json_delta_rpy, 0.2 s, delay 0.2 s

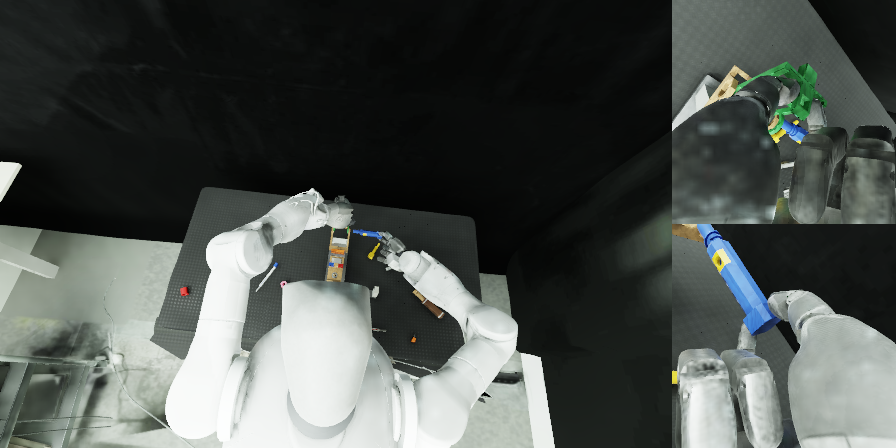R 555 -155 114, 65 76 -2, 6 -3 100, 22, tips -41 -82 195, -39 -111 195, -21 -77 97, -3 -80 91, 17 -87 79. L 596 -7 178, 65 -7 -76, 0 -100 9, 13, tips -40 90 191, -40 110 192, -20 80 100, 0 82 92, 19 85 84. Camera 52 -12 1242, 43 2 -90, 10 -99 2

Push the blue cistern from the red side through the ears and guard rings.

{"right": {"grip": 0.00}, "left": {"position": {"x": 1.1, "y": 0.2, "z": -4.2}, "rotation": {"roll": -0.2, "pitch": 0.5, "yaw": -0.6}, "grip": 0.00}}
